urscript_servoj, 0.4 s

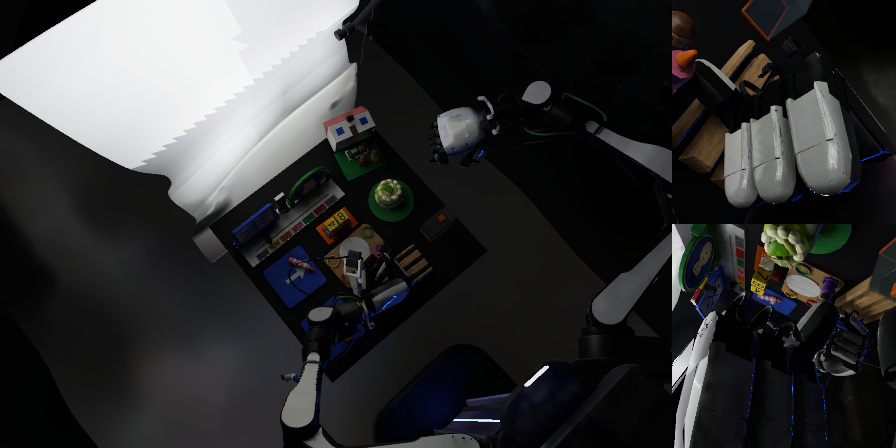R joints -14 -39 81 -99 56 28, 407 -290 161, -43 44 -79, -71 -70 0, 25, tips 40 97 67, 43 46 72, 23 74 5, 38 72 -9, 49 71 -26. L joints 42 -78 76 83 -55 99, 378 -32 45, 54 -40 -74, -63 -77 -4, 11, tips 35 -91 72, 34 -52 73, 17 -76 7, 31 -76 -4, 42 -79 -24. Camera 215 248 1392, 21 -19 -96, -68 -74 0
servoj([-0.2521, -0.6816, 1.4081, -1.7254, 0.9708, 0.4898]) # right
rq_move(187) # right
set_thumb([0.040, 0.097, 0.067]) # right
set_index([0.043, 0.046, 0.072]) # right
set_middle([0.023, 0.074, 0.005]) # right
set_ring([0.038, 0.072, -0.009]) # right
set_little([0.049, 0.071, -0.026]) # right
servoj([0.7326, -1.3588, 1.3336, 1.4572, -0.9538, 1.7301]) # left
rq_move(225) # left
set_thumb([0.035, -0.091, 0.072]) # left
set_index([0.034, -0.052, 0.073]) # left
set_middle([0.017, -0.076, 0.007]) # left
set_ring([0.031, -0.076, -0.004]) # left
set_little([0.042, -0.079, -0.024]) # left

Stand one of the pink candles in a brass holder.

rq_move(178) # right
set_thumb([0.040, 0.096, 0.067]) # right
servoj([0.7330, -1.3587, 1.3338, 1.4582, -0.9523, 1.7290]) # left
rq_move(198) # left
set_thumb([0.034, -0.092, 0.072]) # left
set_index([0.035, -0.051, 0.074]) # left
